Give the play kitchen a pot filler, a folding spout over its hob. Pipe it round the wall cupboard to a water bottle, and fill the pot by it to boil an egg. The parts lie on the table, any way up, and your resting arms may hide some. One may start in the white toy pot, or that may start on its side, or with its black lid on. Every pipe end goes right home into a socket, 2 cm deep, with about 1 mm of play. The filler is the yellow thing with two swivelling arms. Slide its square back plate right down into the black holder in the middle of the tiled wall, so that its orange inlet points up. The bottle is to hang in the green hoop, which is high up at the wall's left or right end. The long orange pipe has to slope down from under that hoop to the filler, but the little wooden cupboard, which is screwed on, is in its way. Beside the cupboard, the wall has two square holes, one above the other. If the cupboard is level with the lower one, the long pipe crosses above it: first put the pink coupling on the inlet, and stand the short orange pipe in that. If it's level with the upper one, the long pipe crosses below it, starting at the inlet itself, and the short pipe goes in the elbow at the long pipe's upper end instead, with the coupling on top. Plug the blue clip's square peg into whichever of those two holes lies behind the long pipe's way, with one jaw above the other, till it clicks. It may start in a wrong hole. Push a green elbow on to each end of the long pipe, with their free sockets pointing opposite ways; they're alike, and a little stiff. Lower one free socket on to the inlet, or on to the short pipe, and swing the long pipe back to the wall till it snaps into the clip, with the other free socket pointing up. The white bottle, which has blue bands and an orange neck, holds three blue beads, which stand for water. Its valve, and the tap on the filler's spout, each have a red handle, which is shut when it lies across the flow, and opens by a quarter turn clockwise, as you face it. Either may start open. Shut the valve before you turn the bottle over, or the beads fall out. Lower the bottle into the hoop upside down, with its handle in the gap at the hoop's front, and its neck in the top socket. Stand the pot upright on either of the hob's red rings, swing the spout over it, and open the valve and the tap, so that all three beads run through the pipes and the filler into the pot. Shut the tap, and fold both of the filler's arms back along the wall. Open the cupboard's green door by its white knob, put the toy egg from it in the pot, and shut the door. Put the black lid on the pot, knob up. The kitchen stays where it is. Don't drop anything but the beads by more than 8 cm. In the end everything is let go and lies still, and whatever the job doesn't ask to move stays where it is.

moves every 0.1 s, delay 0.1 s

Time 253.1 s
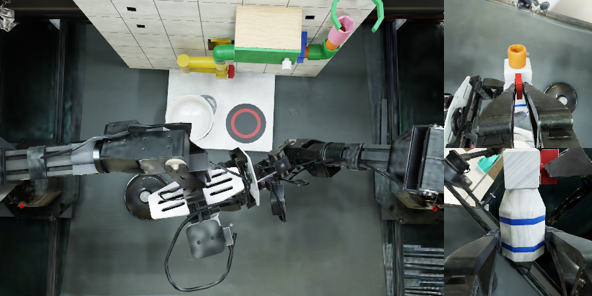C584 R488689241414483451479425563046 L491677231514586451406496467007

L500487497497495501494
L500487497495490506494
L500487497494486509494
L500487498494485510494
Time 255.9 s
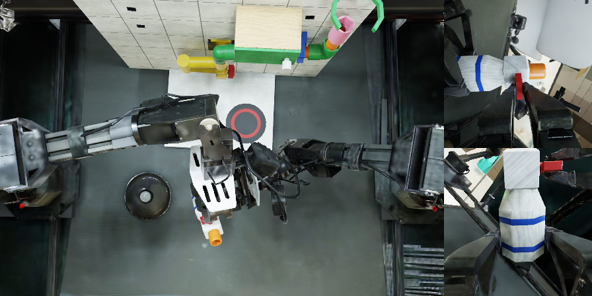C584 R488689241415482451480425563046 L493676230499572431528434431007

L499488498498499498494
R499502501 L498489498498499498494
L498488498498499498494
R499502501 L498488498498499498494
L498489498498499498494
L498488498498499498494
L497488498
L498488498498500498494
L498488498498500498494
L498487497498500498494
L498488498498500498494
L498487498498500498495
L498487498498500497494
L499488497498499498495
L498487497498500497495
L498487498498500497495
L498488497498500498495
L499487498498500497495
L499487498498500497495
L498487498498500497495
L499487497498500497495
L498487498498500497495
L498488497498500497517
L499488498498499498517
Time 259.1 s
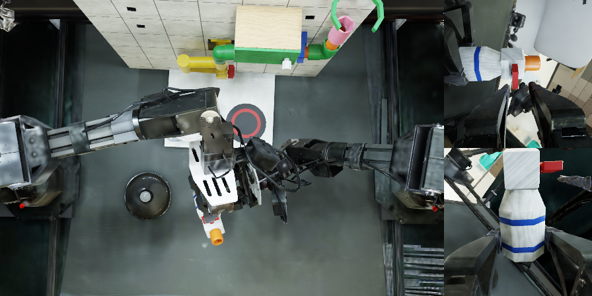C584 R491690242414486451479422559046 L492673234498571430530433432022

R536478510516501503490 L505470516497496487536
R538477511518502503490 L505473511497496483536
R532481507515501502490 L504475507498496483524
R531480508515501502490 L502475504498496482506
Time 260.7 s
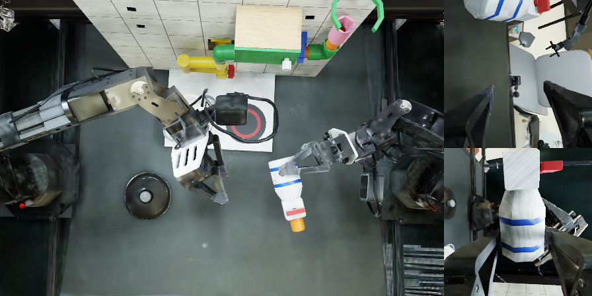C584 R527660255411515457489401487046 L502663246558555440500427432058

R513469516517501503490 L505481510506492481500
R510474513514501502490 L503481508505494484500
R509472516514502502490 L503482508506494484500
R510468516516502502490 L504482509508493482500
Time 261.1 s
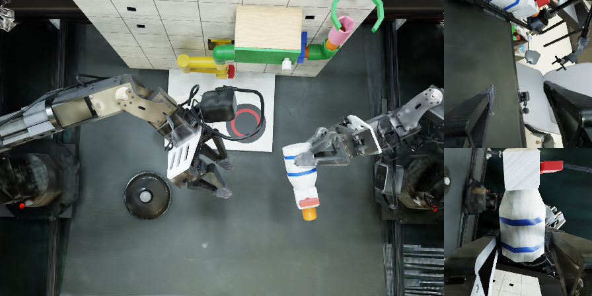C584 R531651259410521462491405469046 L504662249570550449494433426058

R508473515513502502490 L503483507507493485500
R508472517514502503490 L503482505508494485500
R508468519517502503490 L504481505510494484500
R506472516514501502490 L503483504508495486500
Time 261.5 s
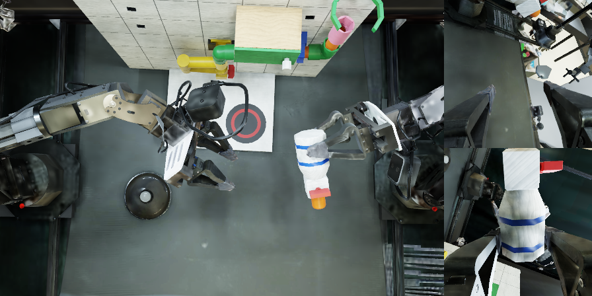C584 R534644263409525467493411454046 L506661252580544459491441420058

R506472519515502502490 L503483504509494487500
R507468520517501503490 L504483505511493485500
R505474518514501503490 L502483503509494487500
R505473521515502503490 L503484504510494488500
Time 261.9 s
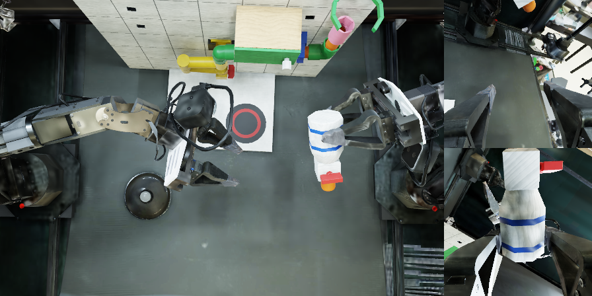C584 R537634269408528474494423437046 L508660255588538471491453412058

R505471523517502502490 L504485505512493488500
R504474519514501502490 L503484504510494489500
R504474522514502502490 L503484503511493489500
R505471525517501503490 L504483505513492489500
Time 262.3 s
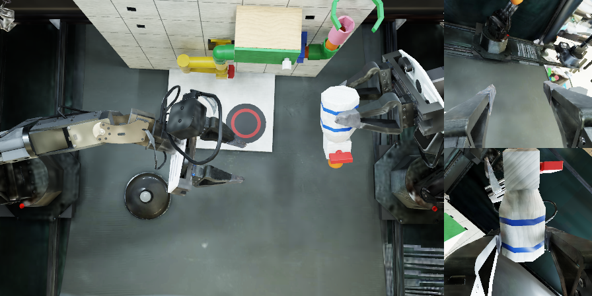C584 R539627273407530479495434425046 L510659256593533481493465407058

R504476522514501502490 L503483505511494491500
R504476525515502502490 L503485504512494492500
R505472526518502503490 L505484506515492491500
R504476523515502503490 L503485507512493492500
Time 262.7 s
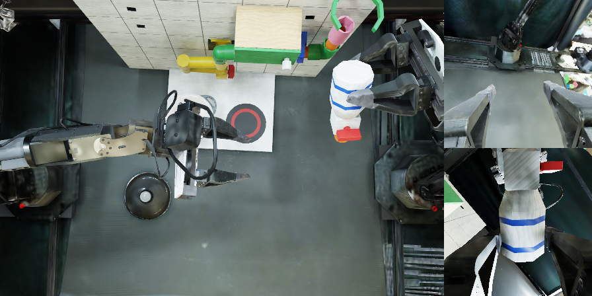C584 R541618282406531488495451413046 L512657259596527496501481402058

R505477526515502502490 L504485505513493493500
R505474529517501502490 L506487507515491494500
R504478525514502502490 L505488506513492495500
R506479528515502503490 L507491506514494493500
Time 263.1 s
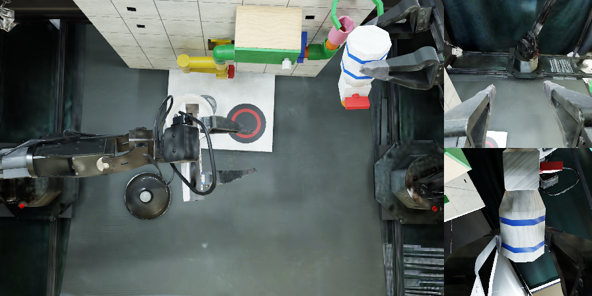C584 R543612290405531495495467406046 L514655261598520506507496400058

R503485519510501502490 L505493505510494496500
R502490512506501502490 L502492503505494500500
R503486516510501502490 L504493503506492501500
R503485517510500502490 L504492503504492501500
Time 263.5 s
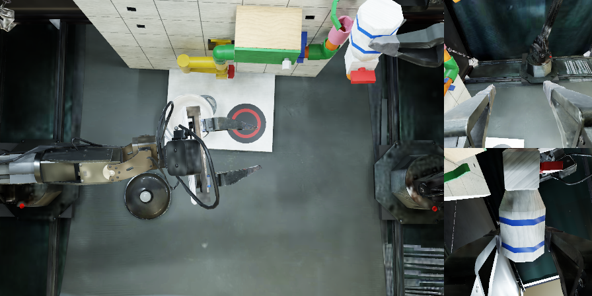C584 R544609294405530498495475403046 L515656263597518513512508401058

R506482527515501503490 L508490507507489500500
R508480532518501503490 L511486509510487498500
R506484525514502503490 L509485508508491497500
R505491521511502503490 L509483508511491498500
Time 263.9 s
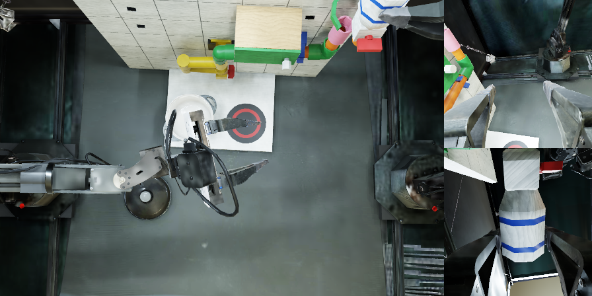C584 R547605303404528504493492401046 L518657265594518528524518405058

R504495519511501503490 L511483510514488499500
R503503517509500502490 L513482514516485499500
R502509513506501502490 L514482512516484500500
R500513506 L514480515515483500500
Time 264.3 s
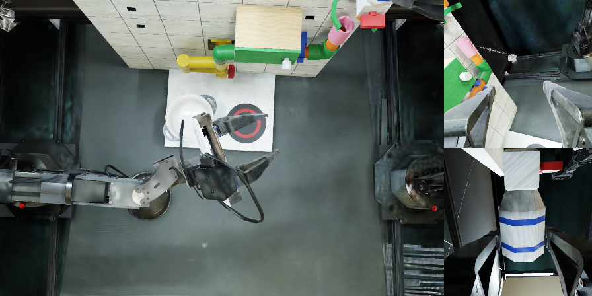C584 R548606307404526507493502400046 L523656270588514545537536415058

R499513503 L514479515514483500500
R500508501 L513479516511483500500
R500503501 L511480514509484500500
R500500501 L509481511507487499500
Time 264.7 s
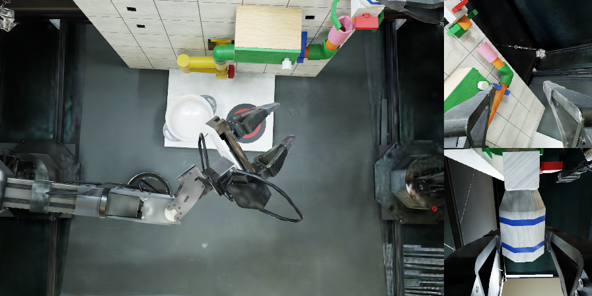C584 R548611308404526507493502400046 L528654275577510564551551431058

L506481509505489498500
R500497500 L505481506503492498500
R500498501 L503481506503492498500
R500498500 L503481505503493498500
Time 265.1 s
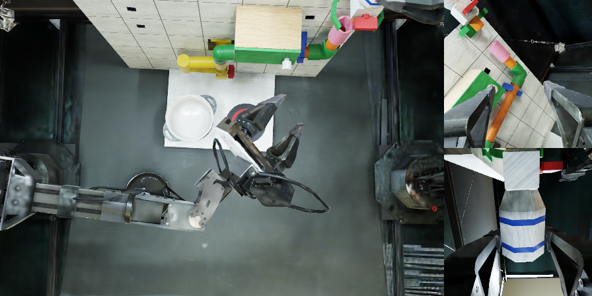C584 R548611308404525507493502400046 L530653279567507573558557441058

L502481503502496497500
L501481504501496497500
L502481504502495497500
L500483503501496497500
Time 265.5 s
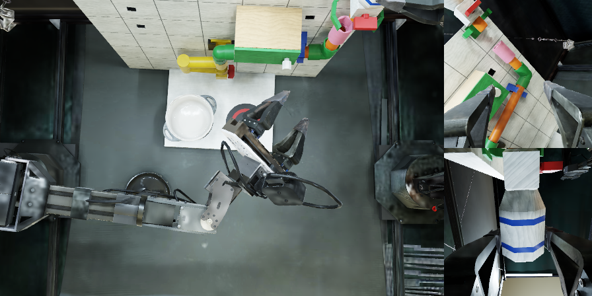C584 R548611308403525508493502400046 L532653281563506577560559446058

L499483501500498496500
L498483500500500496500
L498483499500501496500
L497483500500500496500
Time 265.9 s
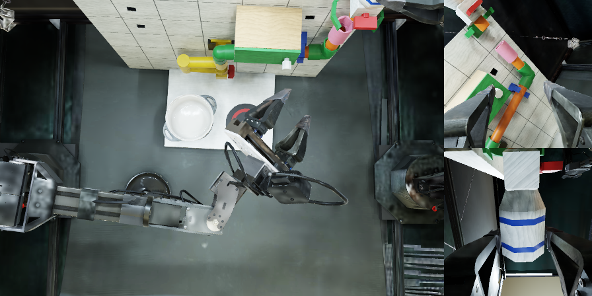C584 R548610308403524508493503400046 L532653281562506578561559447058

L498483499500501497500
L498484499500501497500
L498484499500501496500
L497483499500500496500
L497484499500500496500
L497483499500500496500
L498483499500500496500
L497483500500500496500
L498483499500501496500
L498483498500501496500
L498483499500501496500
L497483499500501496500
L497484499500500496500
L497483499500500496500
L498484499500500496500
L497483499500500496500
L498484500500500496500
L498483499500501496500
L498483499500501496500
L498483498500501496500
R500502501 L497483500500500496500
R500503501 L497483500500500496500
R500509502 L498483499500501496500
R499512503499501500490 L497484500500500496500
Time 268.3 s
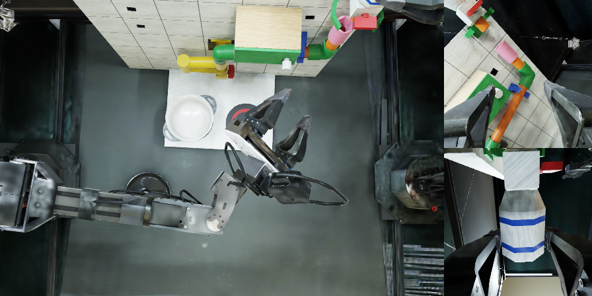C584 R548612308403524508493503400046 L532653281562506578561559447058

R500514503 L497483500500500496500
R499514503499501501490 L498483499500501496500
R499511502 L498483499500501496500
R500509502 L497483499499501496500
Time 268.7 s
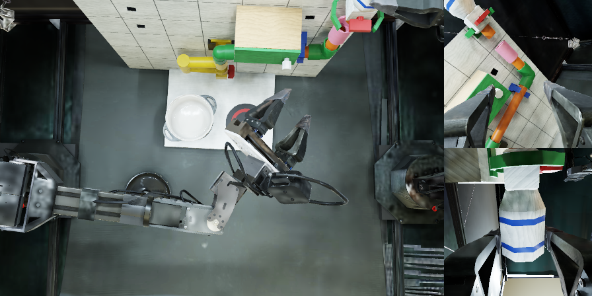C584 R548616309403524509491502400046 L532653281562505578561559447058

R499508501 L497483499500500496500
R500508501 L497483499500500496500
R500508501 L497483499500500496500
R500507500 L497484500500500496500
